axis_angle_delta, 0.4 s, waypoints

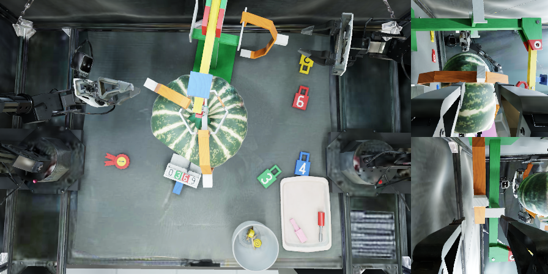R 314 -259 170, 16 96 -25, -99 17 0, 44. L 178 182 190, 18 -97 17, -4 16 99, 38. Camera 0 -2 853, 9 0 -100, 1 -100 0

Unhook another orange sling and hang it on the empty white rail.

right position: -0.1 0.0 0.0; rotation: 0.12 0.37 0.92 0.1; gripper: 4.5
left position: 0.4 -4.2 0.8; rotation: -0.05 -1.00 0.05 0.5; gripper: 3.9
